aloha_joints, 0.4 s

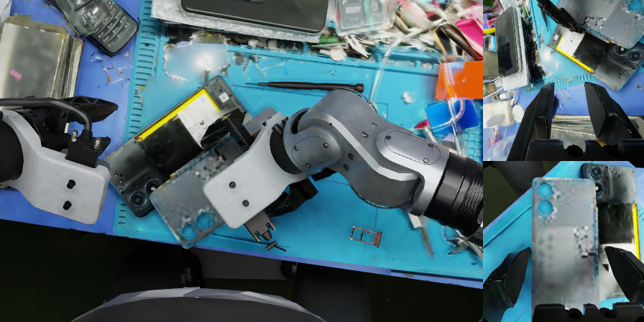R joints -48 -41 63 -17 -8 16 60, 152 -1 19, -24 50 -83, 80 58 13, 81. L joints -26 102 -45 -36 -13 -7 -24, 194 121 97, 24 -59 -77, -83 28 -48, 31. Camera 153 5 697, 2 -2 -100, 2 -100 2
[-0.451, 1.789, -0.786, -0.620, -0.224, -0.120, -0.424, 0.38, -0.833, -0.708, 1.092, -0.289, -0.135, 0.279, 1.054, 0.99]

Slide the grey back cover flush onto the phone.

[-0.451, 1.789, -0.786, -0.620, -0.224, -0.120, -0.424, 0.37, -0.862, -0.665, 1.092, -0.224, -0.127, 0.263, 1.066, 1.00]
